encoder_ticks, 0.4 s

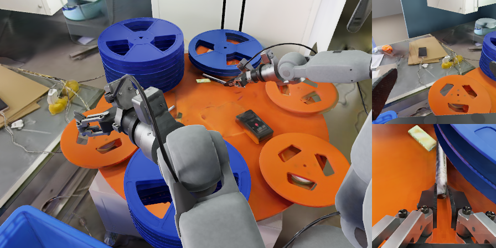R joints -55 48 10 69 43 -14 -5, 595 -418 9, 78 6 -62, 8 -100 0, 14. L joints 64 -48 -21 -130 -52 33 -28, 547 220 388, 95 -13 -27, -13 -99 1, 100. Camera 102 478 808, 43 -54 -72, -79 -62 -1
1421,2595,2165,2828,2536,1893,1990,14,2779,1506,1808,565,1455,2419,1725,100

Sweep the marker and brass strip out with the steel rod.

1481,2645,2130,2820,2515,1841,2024,0,2779,1506,1808,565,1455,2419,1725,100
